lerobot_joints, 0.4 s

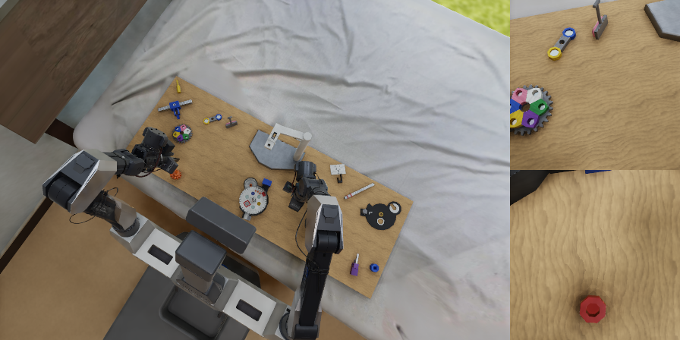R joints 26 131 -91 34 -8 -65, 368 -154 75, 0 -1 -100, 100 1 0, 31. L joints -1 78 -24 -6 -5 11, 258 310 196, 41 -11 -91, -24 -97 1, 26. Camera 148 -81 1229, 20 11 -97, 49 -87 0
{"right_j1.pos": 26.5, "right_j2.pos": 131.0, "right_j3.pos": -90.7, "right_j4.pos": 34.2, "right_j5.pos": -8.0, "right_j6.pos": -64.8, "right_grip.pos": 32, "left_j1.pos": -1.3, "left_j2.pos": 78.3, "left_j3.pos": -24.4, "left_j4.pos": -5.6, "left_j5.pos": -5.2, "left_j6.pos": 10.6, "left_grip.pos": 27}

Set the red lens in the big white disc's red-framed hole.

{"right_j1.pos": 26.4, "right_j2.pos": 133.2, "right_j3.pos": -90.5, "right_j4.pos": 31.6, "right_j5.pos": -7.5, "right_j6.pos": -61.8, "right_grip.pos": 32, "left_j1.pos": -1.3, "left_j2.pos": 78.3, "left_j3.pos": -24.4, "left_j4.pos": -5.6, "left_j5.pos": -5.2, "left_j6.pos": 10.6, "left_grip.pos": 27}
